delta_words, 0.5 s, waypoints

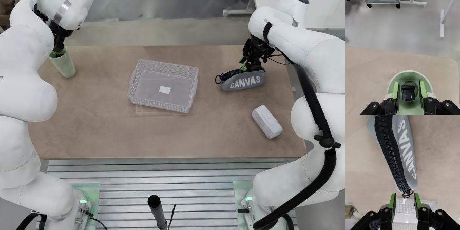R 301 915 704, -31 95 -5, 6 -3 -100, 33. L -510 885 770, -61 79 -12, -19 0 98, 33. Camera 1063, 0 89 45, 100 0 0

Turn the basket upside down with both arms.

R left 25 down 1 near 11 tipnear 3 cw 13 tipleft 4 close 3 L right 51 up 26 near 13 tipaway 1 ccw 4 tipright 4 close 1
